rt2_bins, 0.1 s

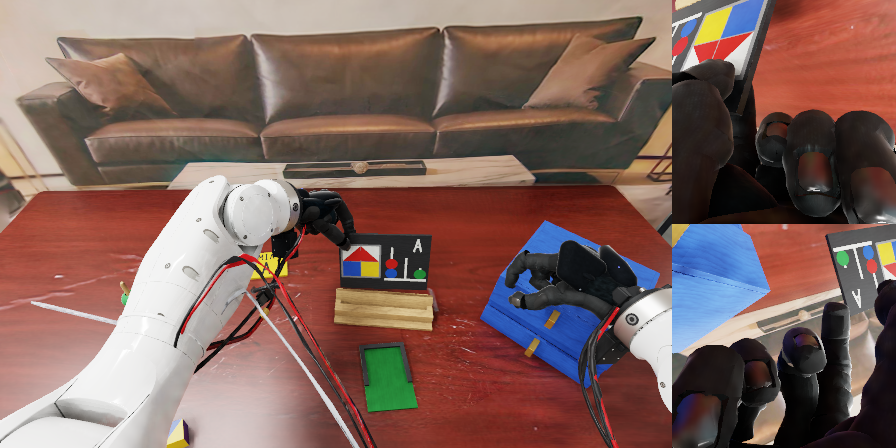R 488 -253 189, 9 79 -60, -97 22 14, 19, tips -50 -141 167, -24 -164 159, -30 -151 102, -14 -149 95, -3 -130 70. L 623 -34 148, -25 -73 -63, 96 -9 -28, 1, tips -11 148 194, -3 149 180, -1 133 118, 2 131 100, 14 126 83. Camera 165 -9 616, 73 1 -68, 1 -100 0

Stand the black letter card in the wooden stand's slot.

0 127 126 125 128 128 128 194 128 128 128 128 128 128 128 128 128 128 128 128 128 128 128 127 128 127 128 128 128 255 128 128 128 128 128 128 128 128 128 128 128 128 128 128 128
